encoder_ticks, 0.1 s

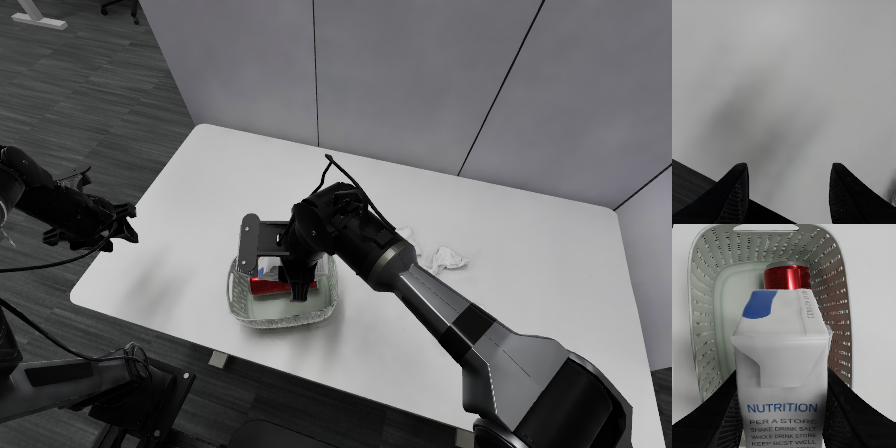R joints 57 113 -102 8 63 -57, 234 110 202, 7 39 -92, 93 32 20, 35. L joints 42 75 -51 -12 66 14, 202 432 170, 15 -7 -99, 58 -80 14, 41. Camera 25 -39 703, 52 16 -84, 29 -96 0
2698,3333,889,2136,2765,1400,35,2528,2905,1462,1911,2795,2208,41

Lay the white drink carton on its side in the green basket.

2720,3359,859,2123,2795,1404,25,2528,2905,1462,1911,2795,2208,40
